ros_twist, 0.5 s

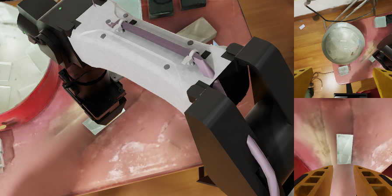R 272 78 59, 0 -1 -100, -73 -68 1, 31. L 274 271 308, 47 0 -88, 0 -100 0, 94. Camera 0 0 701, 40 -1 -91, 0 -100 1

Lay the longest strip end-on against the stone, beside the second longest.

right_twist: {linear: {x: 0.003, y: -0.008, z: -0.043}, angular: {x: 0.00, y: 0.01, z: -0.01}}
right_gripper: {position: 0.045}
left_twist: {linear: {x: 0.000, y: 0.000, z: 0.000}, angular: {x: 0.00, y: 0.00, z: 0.00}}
left_gripper: {position: 0.094}
